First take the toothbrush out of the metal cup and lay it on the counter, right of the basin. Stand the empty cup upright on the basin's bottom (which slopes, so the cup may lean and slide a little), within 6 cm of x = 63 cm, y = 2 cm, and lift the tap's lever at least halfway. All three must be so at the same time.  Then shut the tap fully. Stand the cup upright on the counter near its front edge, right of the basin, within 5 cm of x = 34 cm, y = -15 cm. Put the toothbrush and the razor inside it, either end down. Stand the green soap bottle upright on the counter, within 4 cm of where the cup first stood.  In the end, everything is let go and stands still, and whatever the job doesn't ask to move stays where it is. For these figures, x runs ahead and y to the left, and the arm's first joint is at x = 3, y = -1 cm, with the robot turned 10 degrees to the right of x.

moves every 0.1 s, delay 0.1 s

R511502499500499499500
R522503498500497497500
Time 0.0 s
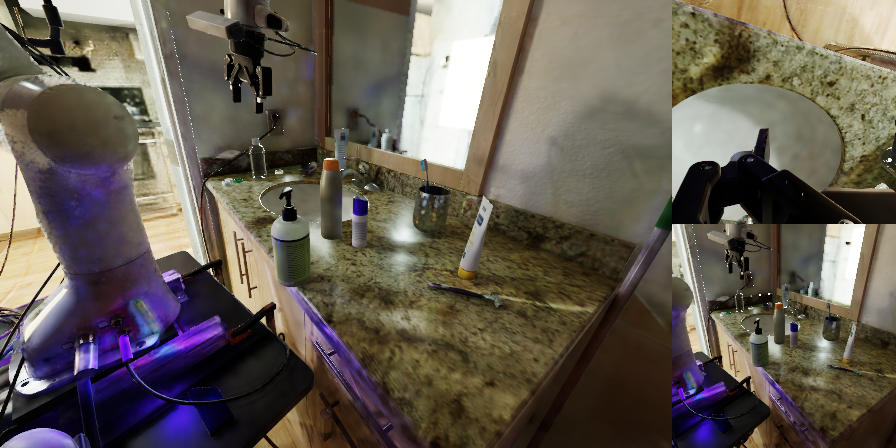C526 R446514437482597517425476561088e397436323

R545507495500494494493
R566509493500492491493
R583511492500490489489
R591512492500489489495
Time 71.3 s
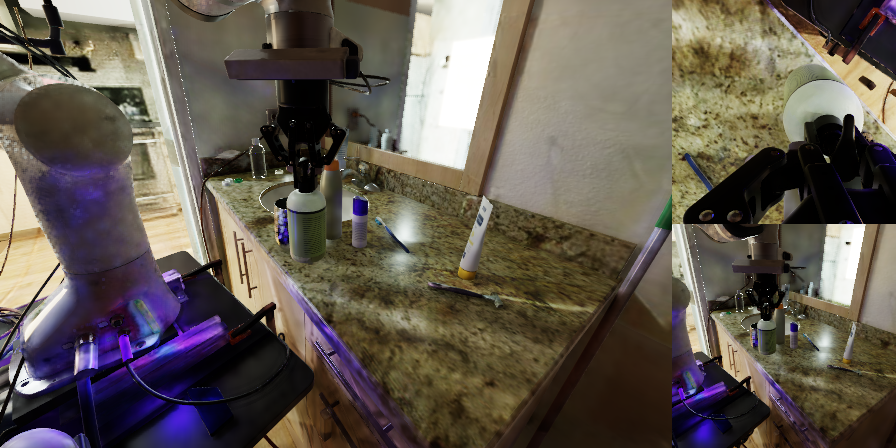C526 R489538361500600500402500521026e391452295

R499502499
R498501499
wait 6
R510501501
R521502501
R545502505
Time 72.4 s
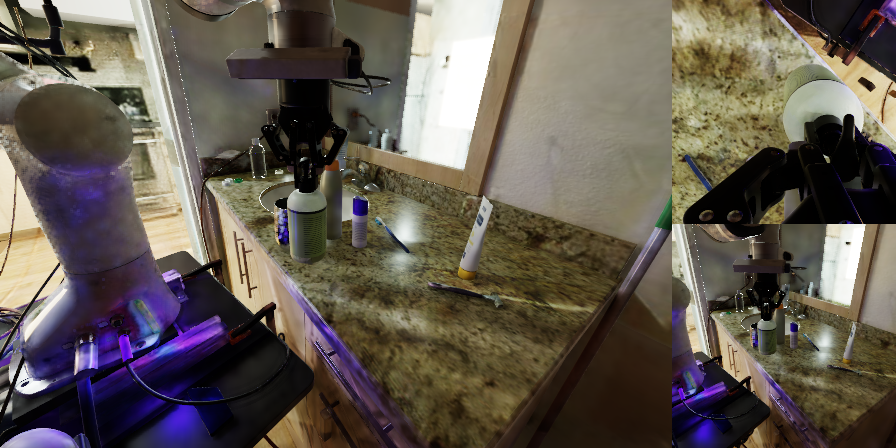C526 R490538361499600500402499521026e393451295

R567502510
R584503519
R594504525497501500490
R596505534495501500490
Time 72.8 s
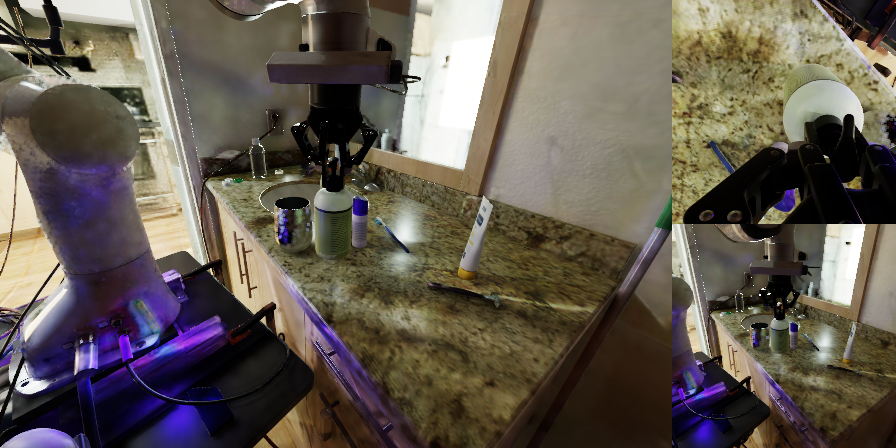C526 R503538364499600505402498521026e403446300

R597505538493501499490
R594503545492500498490
R591501548492500497490
R585499549491500495490
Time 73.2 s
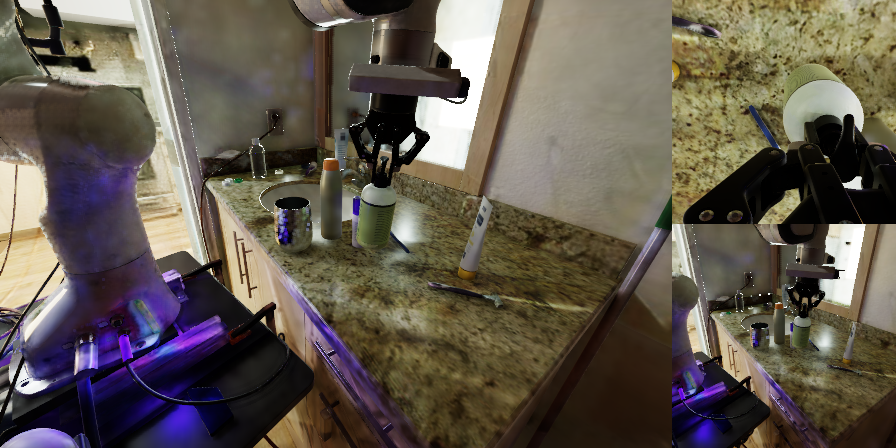C526 R525539376495599509403493522026e424436322

R570497535489500493490
R570497538487499491490
R568500544487499493490
R568502552489499496490
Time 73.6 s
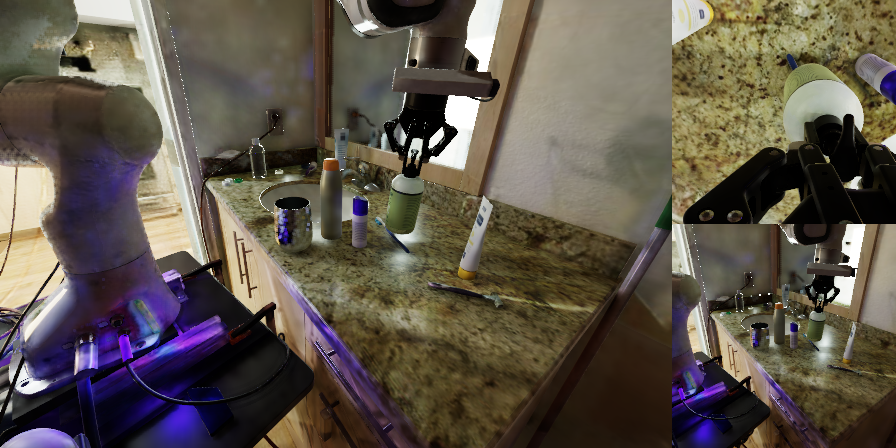C526 R542538391498600509403496523026e433435359

R565506550490499498490
R561508548492499499490
R549515536493499500490
R539520527495499500490
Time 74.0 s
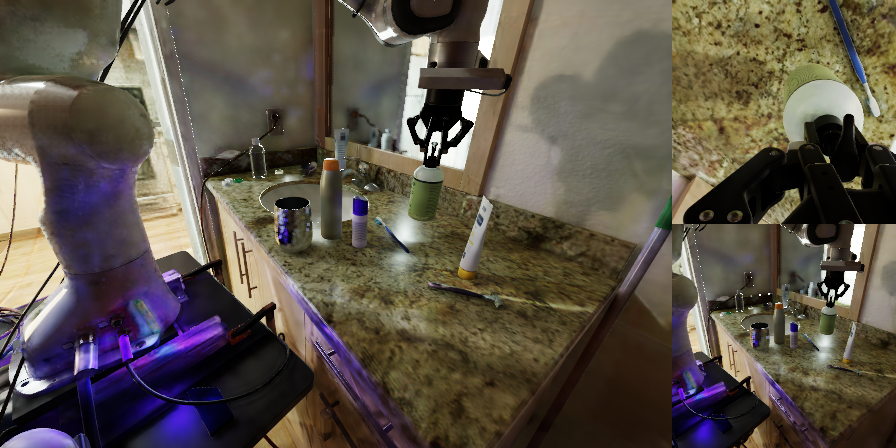C526 R558538407500600504403499523026e442446381

R527527515496500500490
R519531508496500500490
R512531503497500500490
R510529502
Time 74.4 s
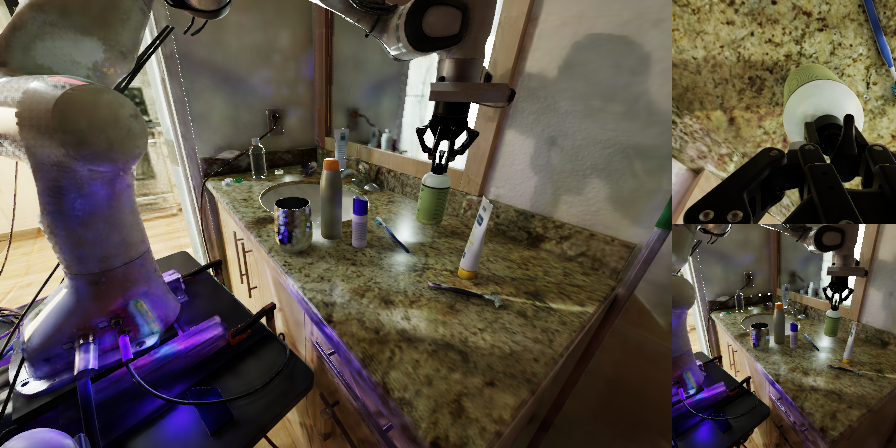C526 R564544412499600502403499523026e449453388

R509521501
R510514501
R510509501
R509507502
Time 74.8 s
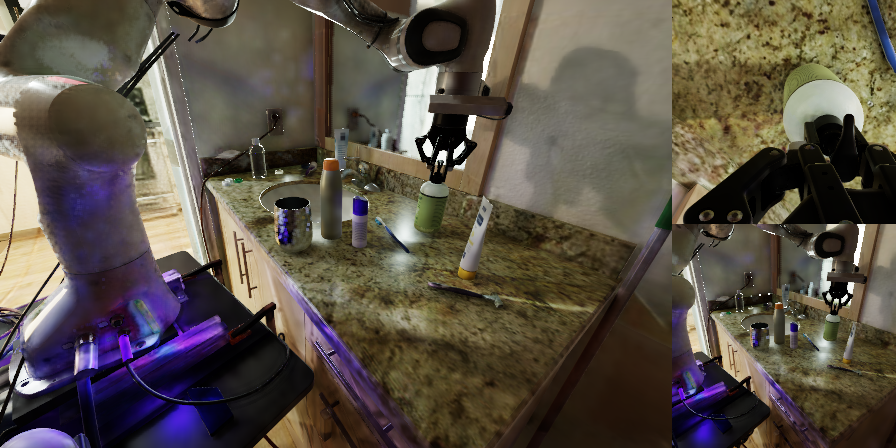C526 R564549412498600501403498523026e450456389

R509506502
R509506502
R508506501
R506505500
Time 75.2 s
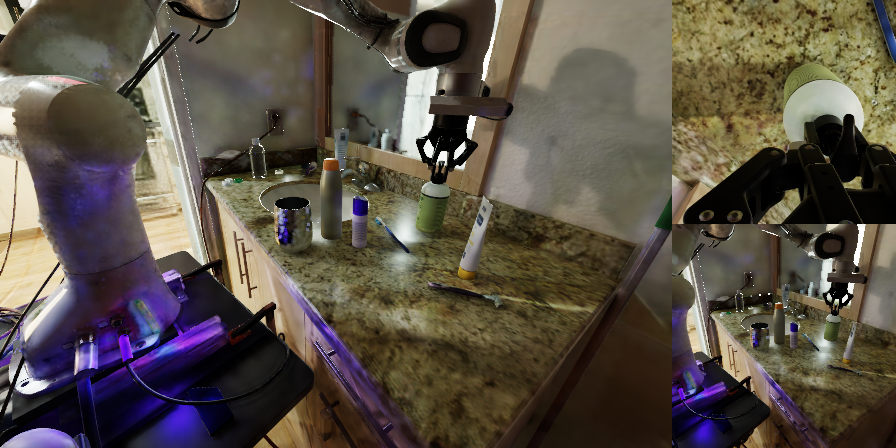C526 R565549412499600501403499523026e450456389

R504503500
R502501500
hold
hold
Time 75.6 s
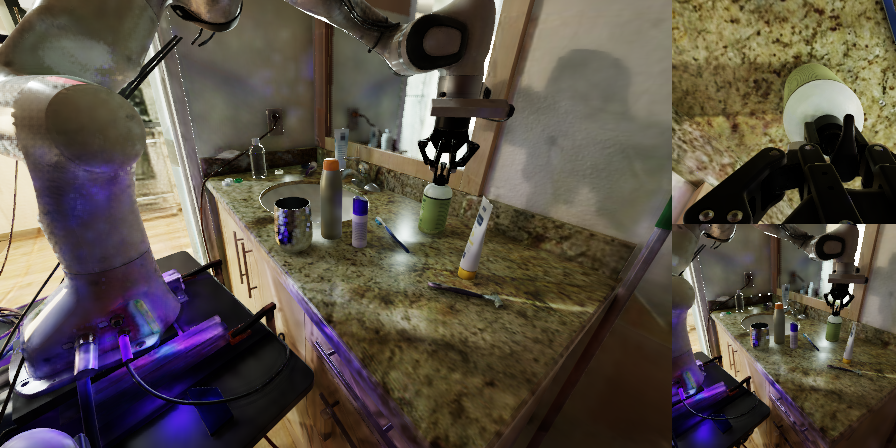C526 R566550412500600500403500523026e451457390

hold
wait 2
R499501500500500500527
R499501500500500500527
R499501500500500500527
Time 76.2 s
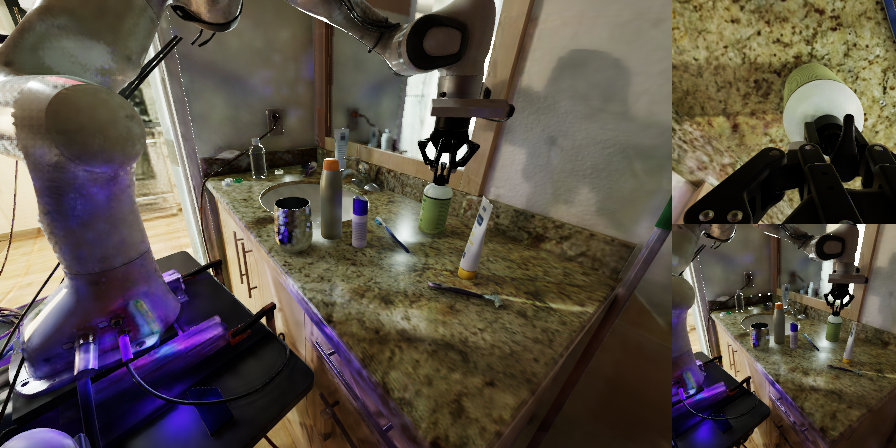C526 R566550412500600500403500523030e451457390

R499501500500500500519
R499501500500500500510
hold
hold
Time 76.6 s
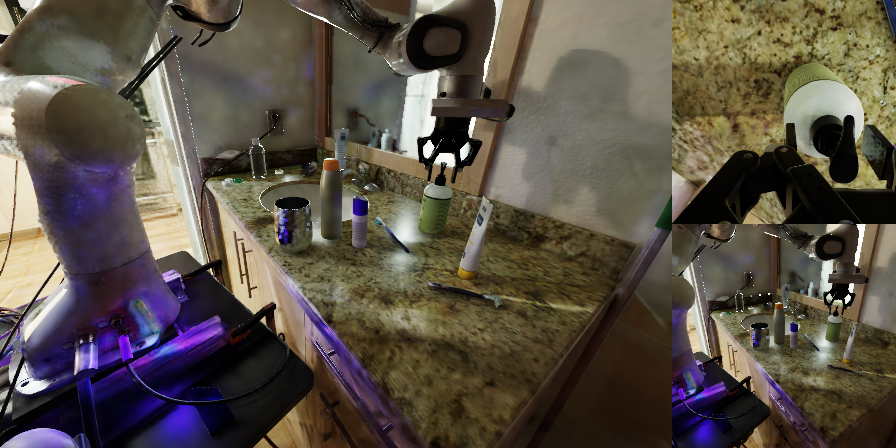C526 R566550412500600500403500523053e451457390

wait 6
R499490499
R499479499
R498461499
R498444498
R491445489500506501500
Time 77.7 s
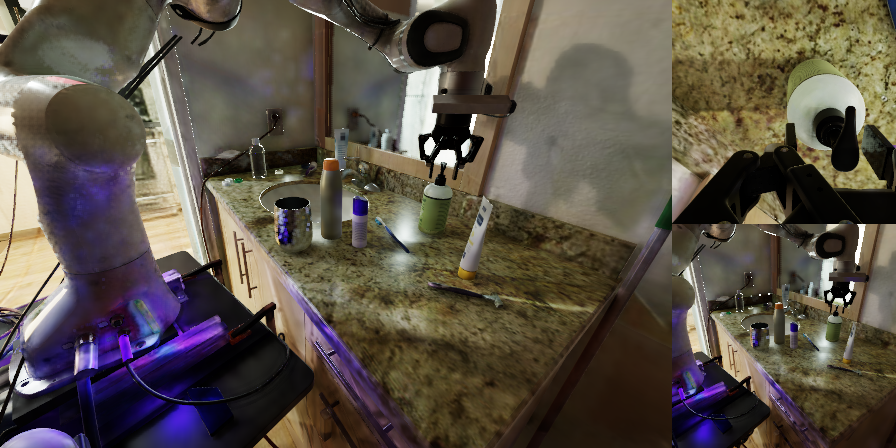C526 R567547413501600501402501522053e451456389

R486454480500512500500
R476478464500522499500
R466500453501530498500
R458517444502537497495
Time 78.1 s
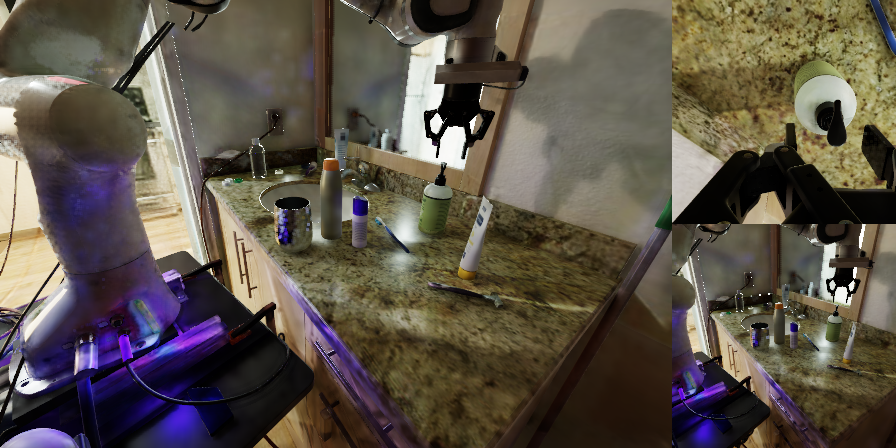C526 R567535407504600502406503534053e447451385

R452525440504540496495
R449528440505541496494
R449528442507542496500
R452529447508542496500
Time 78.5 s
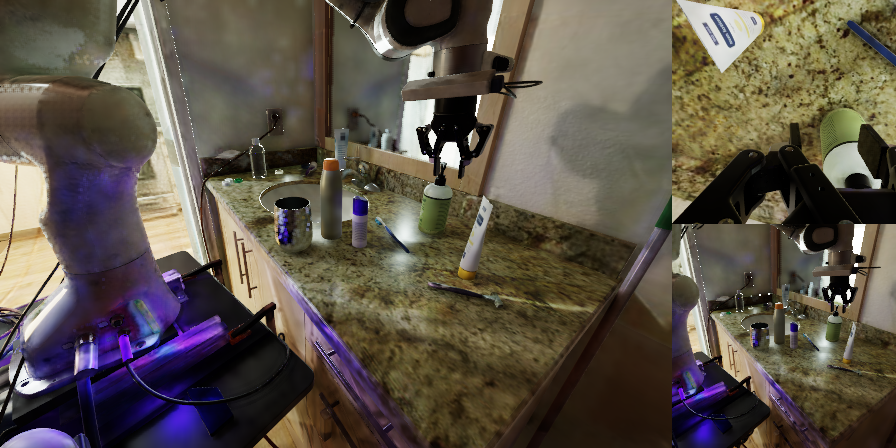C526 R559541388512599499428510569047e438442378

R457529451509541495500
R464530455509541495500
R471531458509541495500
R479531459508542494495
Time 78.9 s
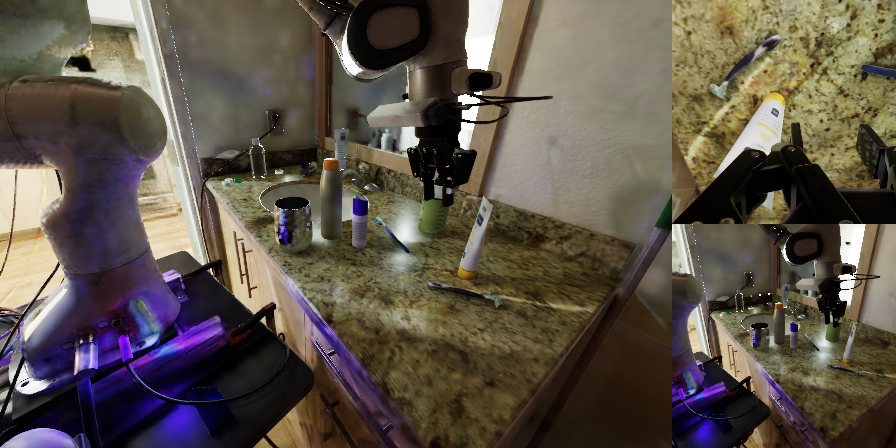C526 R549549371519598497464509593046e430436367

R487529458506542493495
R493525461506541493495
R498522460504540493500
R501517466502534495500
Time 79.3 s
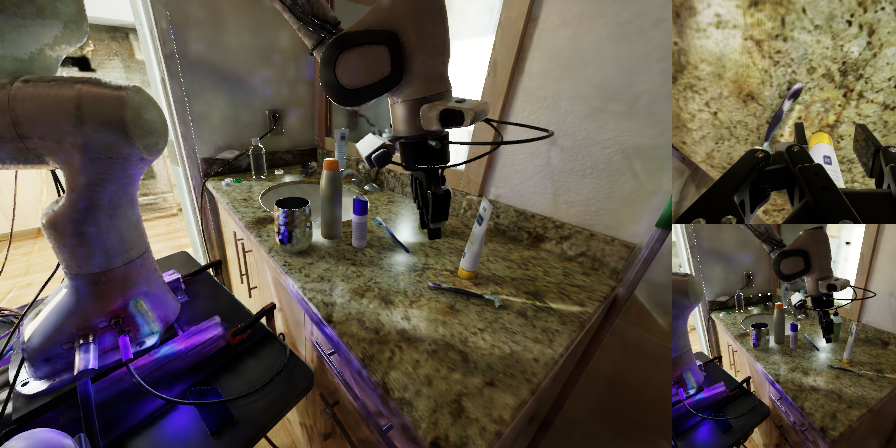C526 R544559359523597496505502600040e430436366

R503513472501527496500
R504506483500517497500
R504502490499510498500
R504499495499506499500
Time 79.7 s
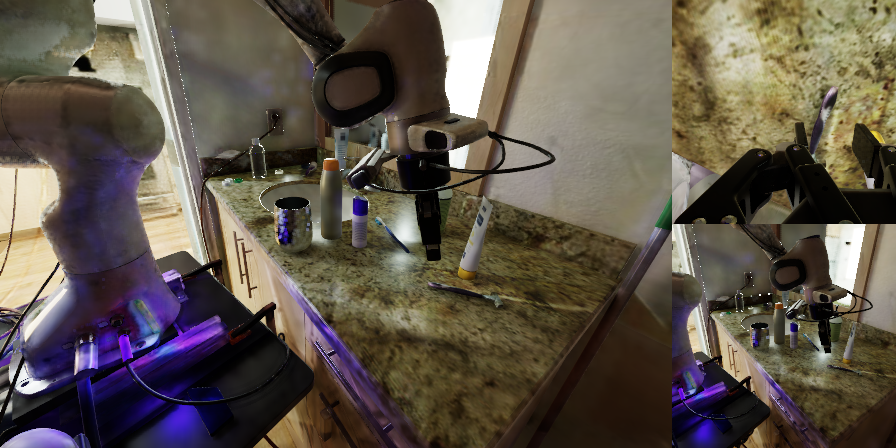C526 R544563352525596492529500596040e432437369

R504498497499504499500
R504498498500503499500
R504498498
R503498498
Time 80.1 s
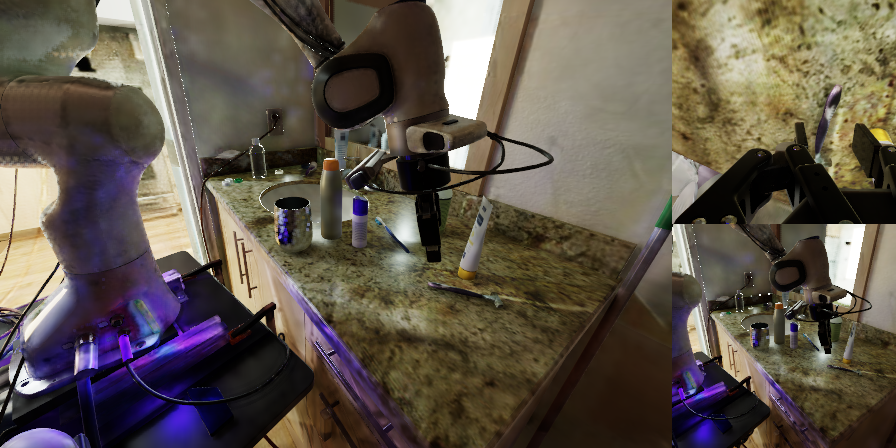C526 R544564351525596491532500595040e432438370

R503498499
R503498500
R502498501
R501498501
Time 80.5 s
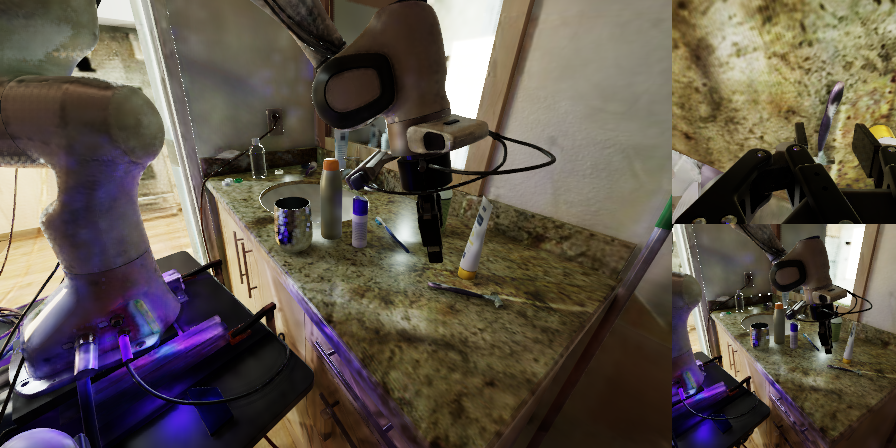C526 R545563351526596491533500594040e432438370

hold
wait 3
R502507502
R504515504
R509526505500501500500
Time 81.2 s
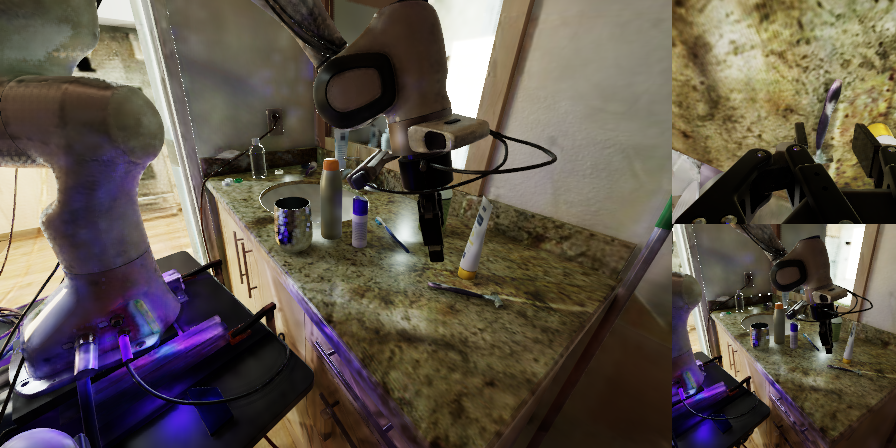C526 R545564351526596491533500594040e433438371

R513533504499502500500
R514533502
R513532499
R512528497
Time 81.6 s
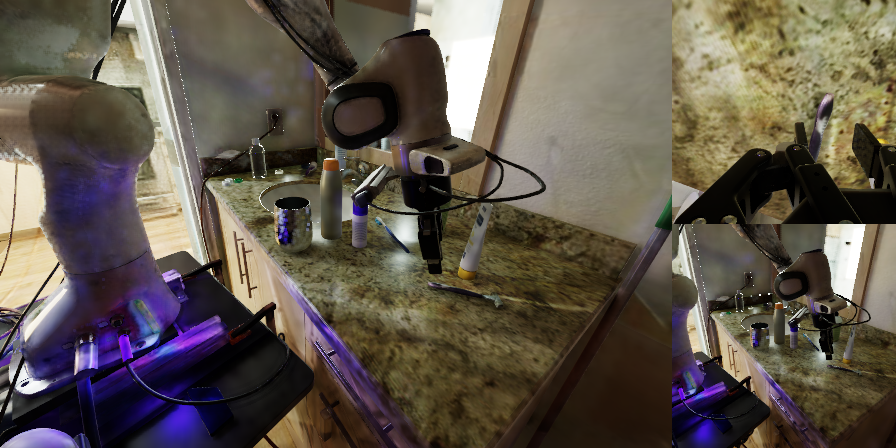C526 R547572354525596492536499593040e440442374

R511525496
R510520496
R509517496
R507511496
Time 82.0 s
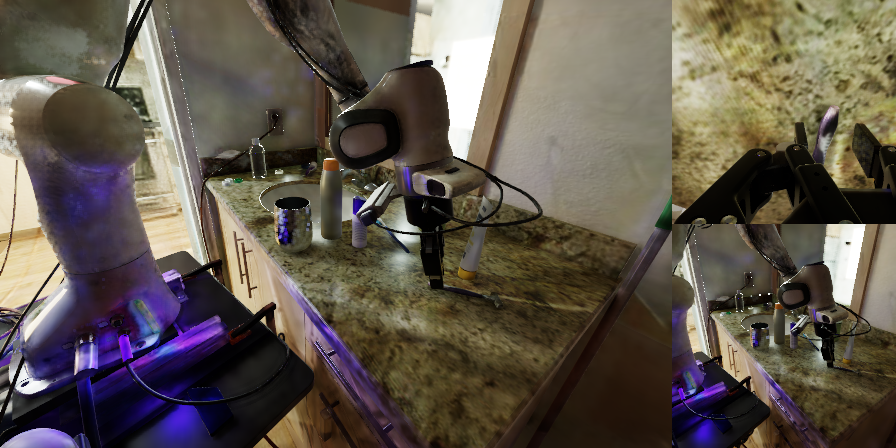C526 R549580354524596490537500593040e447446377

R506506497
R504502497
R503500498
R502500498
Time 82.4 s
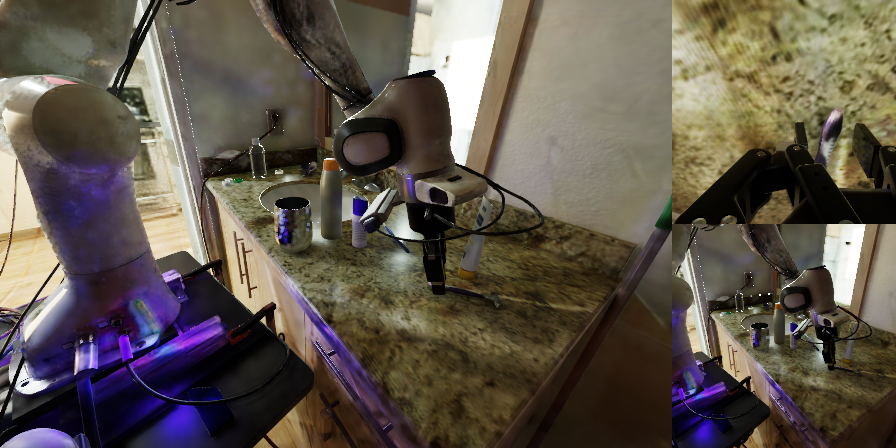C526 R551582353524596490537500593040e449448378

R502500498
R501500499500499499460
R501500499500499499460
R500499500500500500463
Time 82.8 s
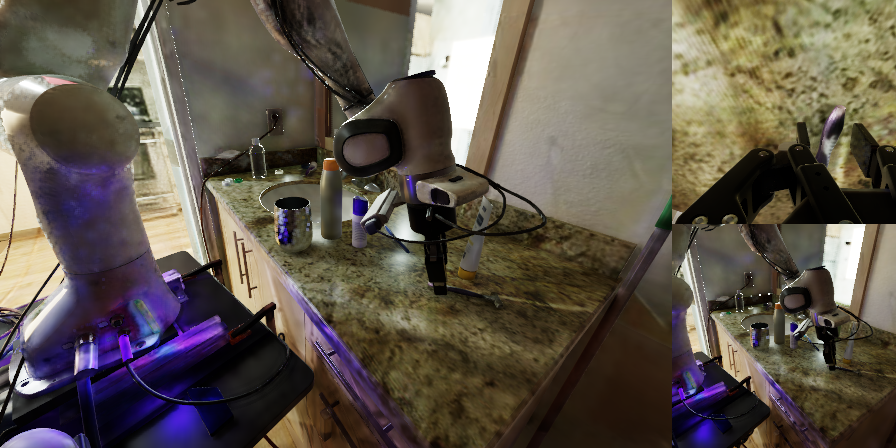C526 R551582353525596490536500593032e449448378

R499500500500500500473
R499500500500500500483
R499500500500500500487
R499500500500500500487
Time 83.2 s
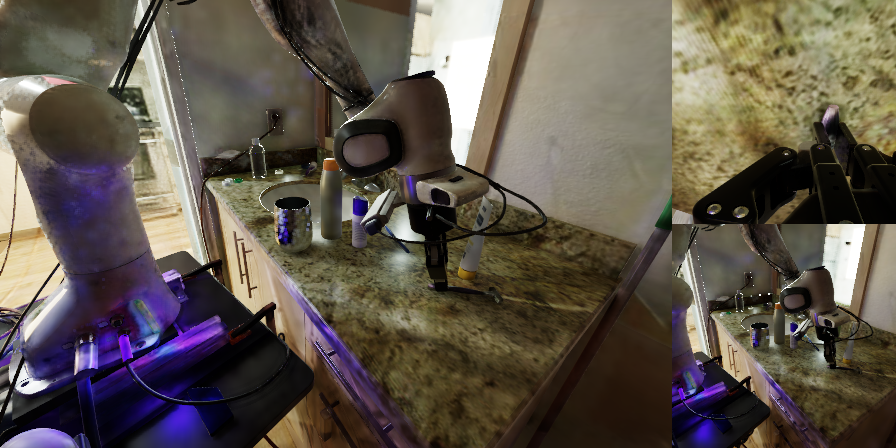C526 R551582353526596490535500594013e449448378

R499500500500500500487
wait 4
R497492501
R495485502
R491471503
R486459506
R480455509502501502490
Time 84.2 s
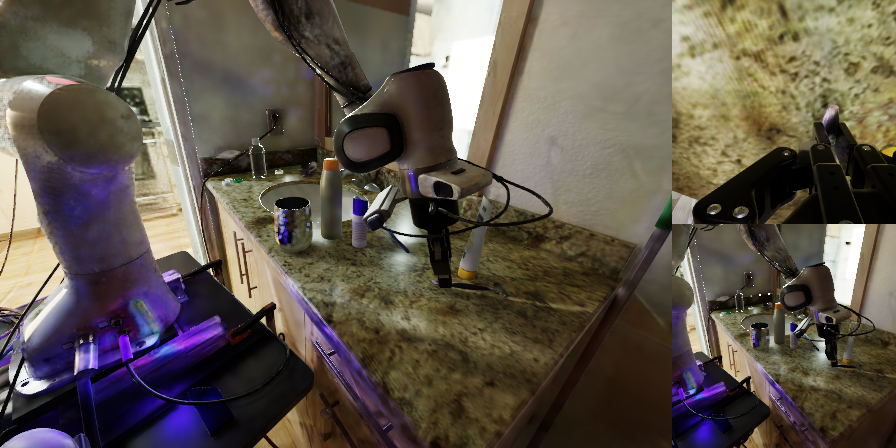C526 R552578352527595488534502594013e447446378

R477457512504502503490
R477467511504502503490
R479477509504502503490
R483488506503502503490
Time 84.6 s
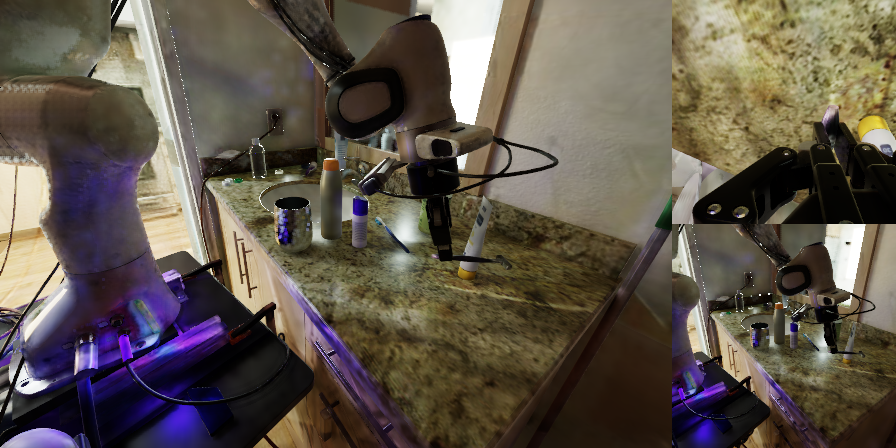C526 R550565354528595488534502594013e437441375

R487495505503502503490
R490498504502502503490
R492499503502501502490
R494498503
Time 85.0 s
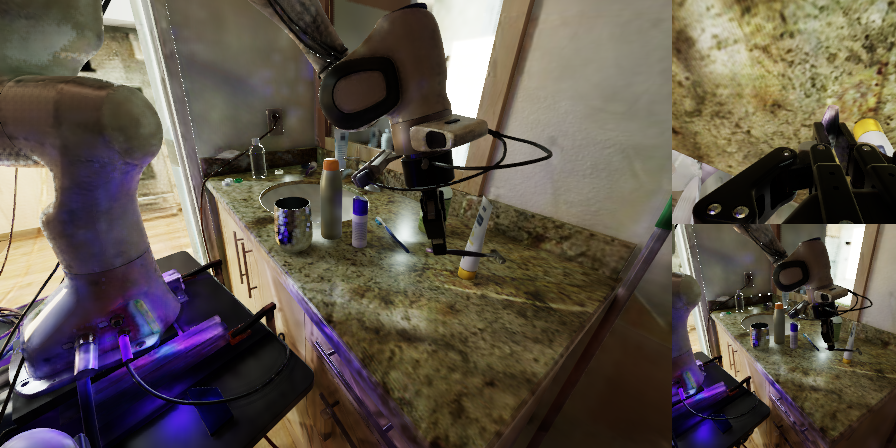C526 R547564354527596489534501594013e434439373

R495498503
R496498504
R497498503
R498499502
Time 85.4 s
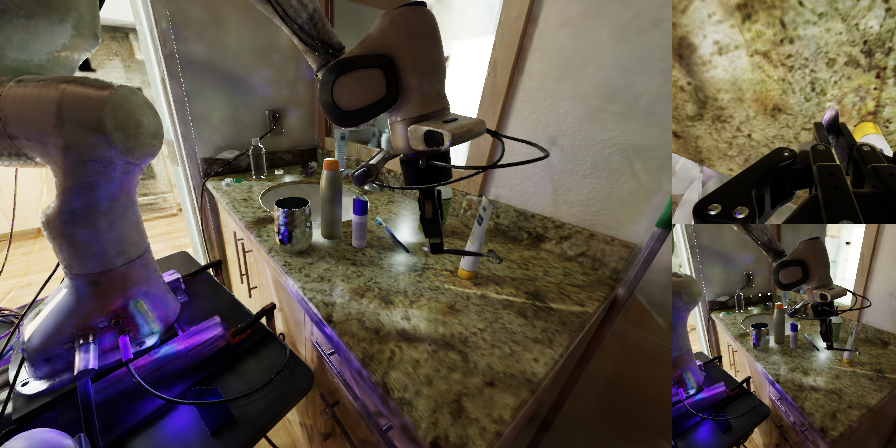C526 R546563355526596490535501594013e433438372

hold
hold
hold
hold
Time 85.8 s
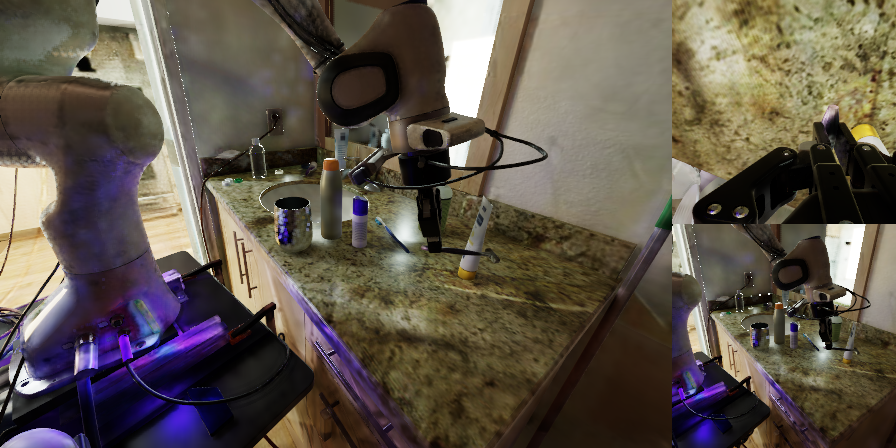C526 R546563355526596491535499594013e432438370

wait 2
R501500499
R501500499
R501500499
R491495498
R481491497
R465484504504504507490
R453480511509508513490
R447472523515513520490
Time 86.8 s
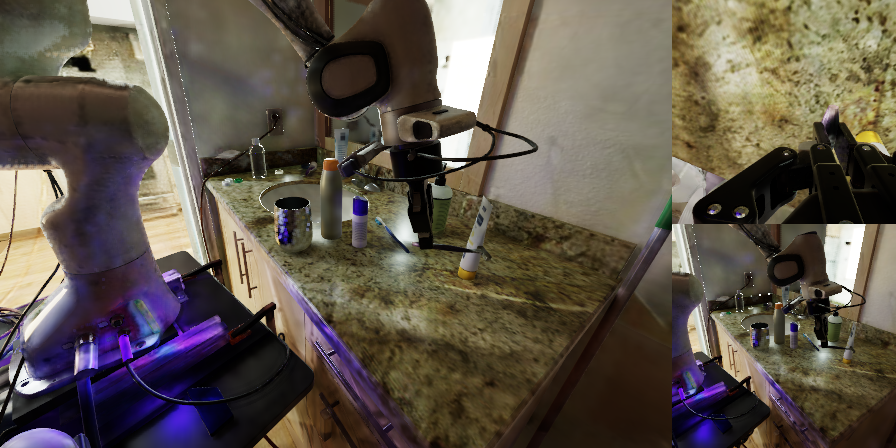C526 R539560355521597491537500593013e427436370

R446465531519517524490
R445456539521519526490
R444449545521520526490
R443446548522520527490
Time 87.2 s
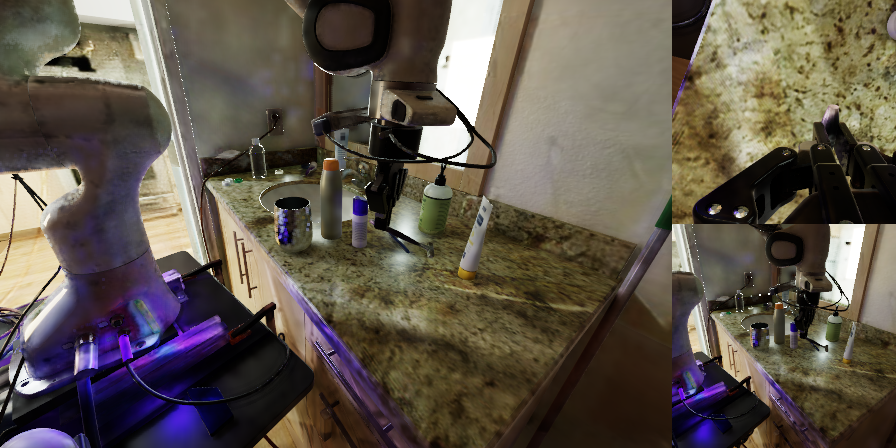C526 R520553362493599509553496585013e418435370

R442446550522520527490
R443446551523520527490
R443447551523521527490
R444450551523521527490
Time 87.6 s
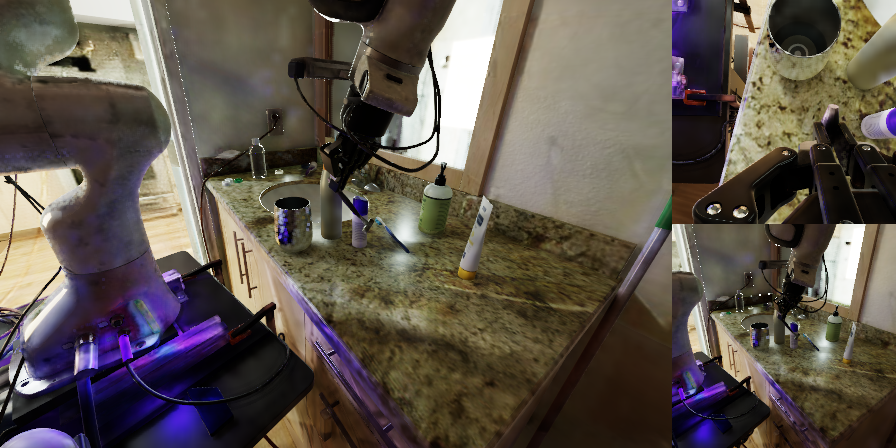C526 R499539375466588534570499571013e412435372

R445453551523521527490
R452468548521520525490
R459483545520519523490
R471494537516515517490
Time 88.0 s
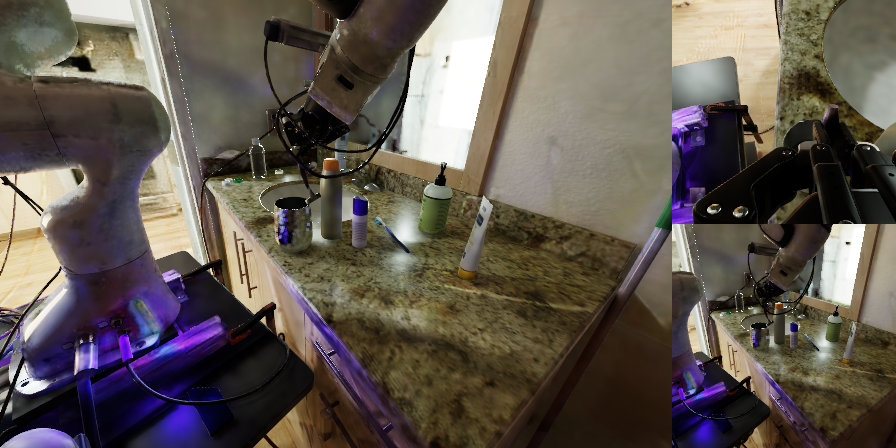C526 R482527388452565559582509557013e409436372

R481499530513512512490e498502506
R493498521508509506490
R501496515505506502490
R506495511503504500490
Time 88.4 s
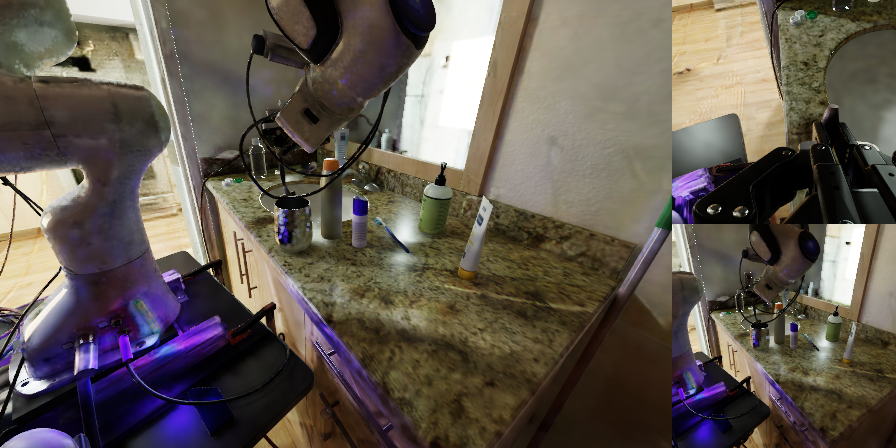C526 R473528394450551570585516550013e409436373

R508494510502503499490
R508494510502503498490
R508494510502503498490
R507496507
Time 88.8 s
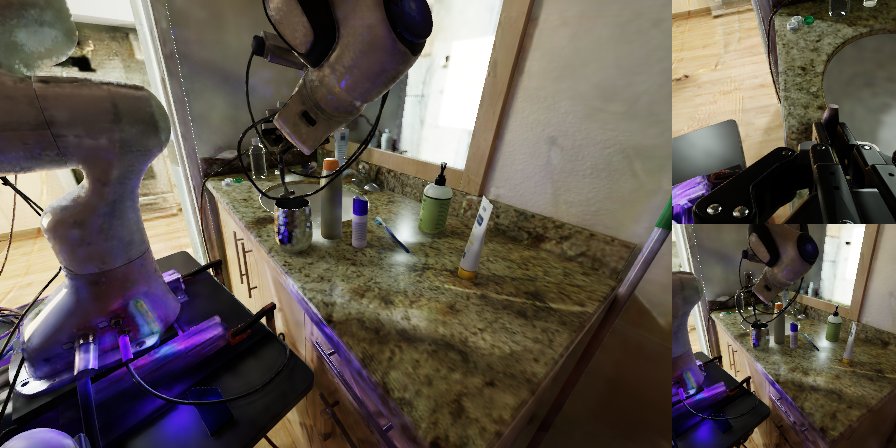C526 R474528395451549572586516548013e409436373

R504497504
R503498501
R502499499
R502499498
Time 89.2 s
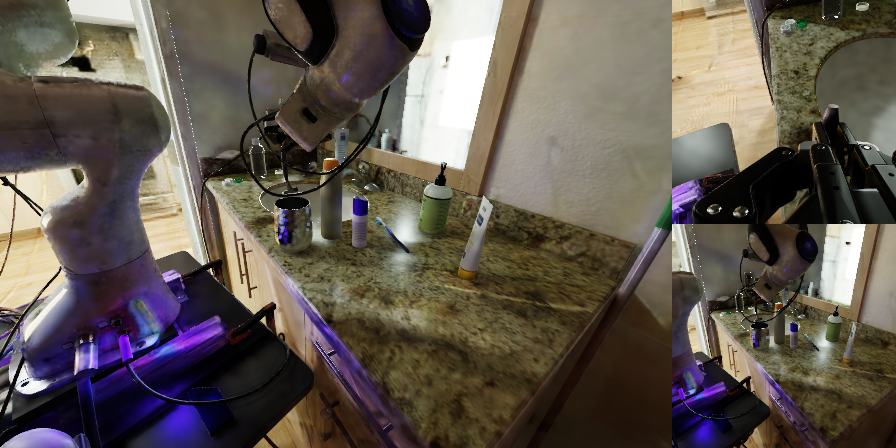C526 R475527397452550573587514547013e408436374

hold
hold
hold
hold
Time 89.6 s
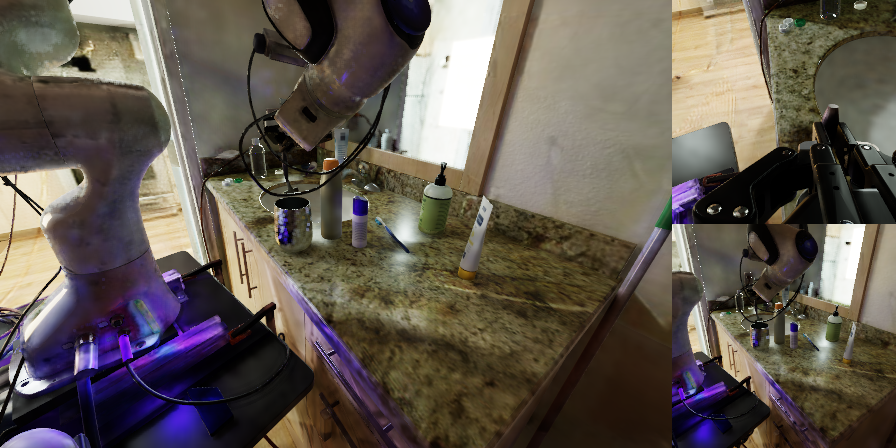C526 R475527397453550573587514547013e408437375

hold
R500509502
R499518503
R500531502
R501541499
R501547497
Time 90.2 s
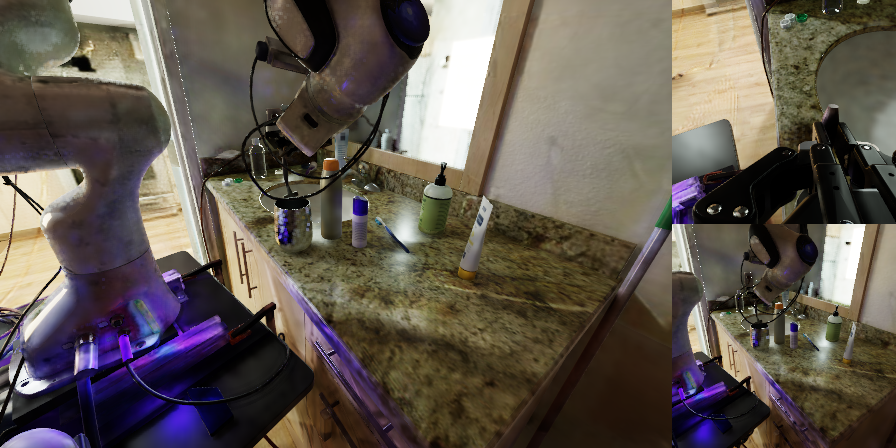C526 R475531397452551571587516547013e410436374

R502549496503500499490
R502548496504500499490
R501548496504499500490
R499542496503499500490
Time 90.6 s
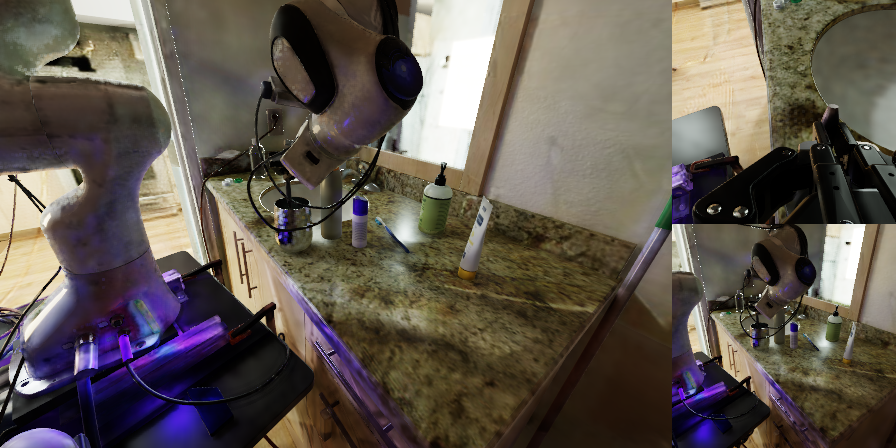C526 R476544397453551572588515546013e417434368

R498536495503498500490e536496453
R497525495503498500490
R496517495502497499490
R496511495501497499490
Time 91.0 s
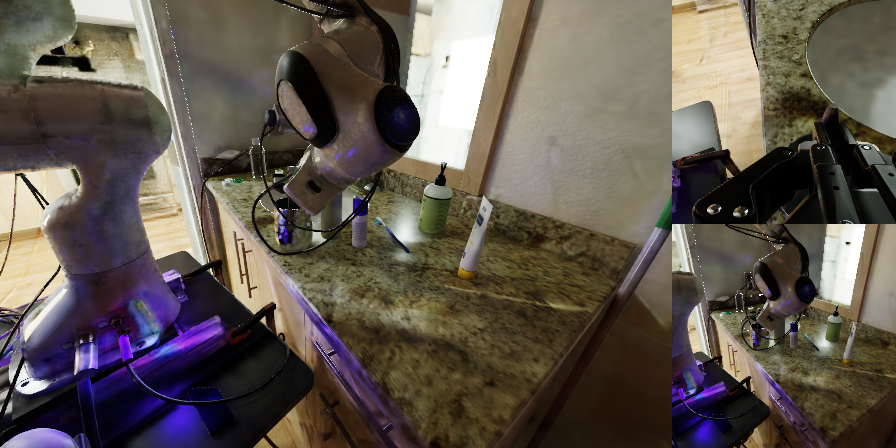C526 R477551397454549574588515545013e425433359

R496510495500497499490
R496510495499497498490
R496509495499497498490
R496507496
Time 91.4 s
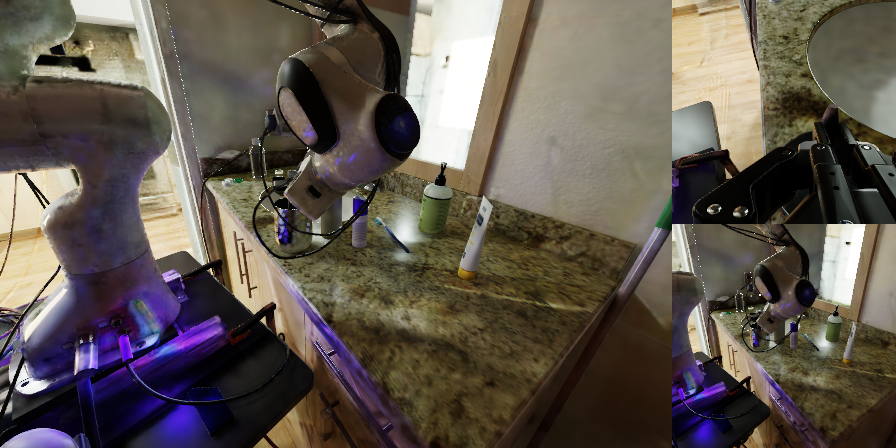C526 R477553397453549574588514546013e427433356

R497505497
R497504498
R498502499
R498501500
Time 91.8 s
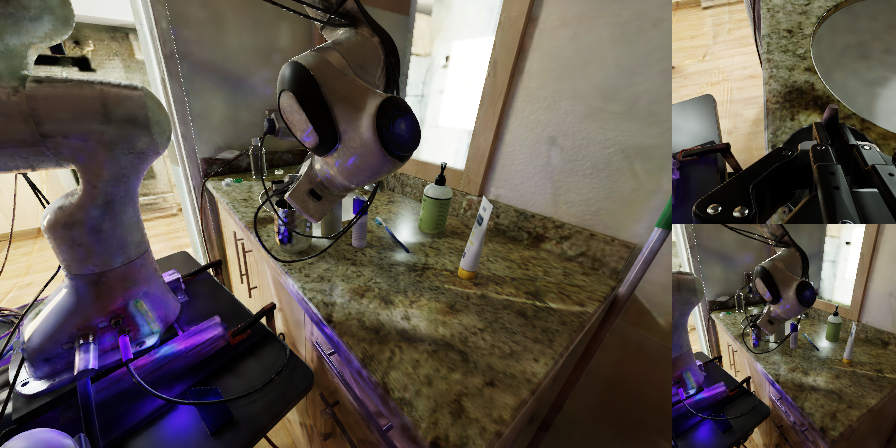C526 R476554396452549573587514548013e427433355

hold
hold
hold
hold
R500500499499500500514
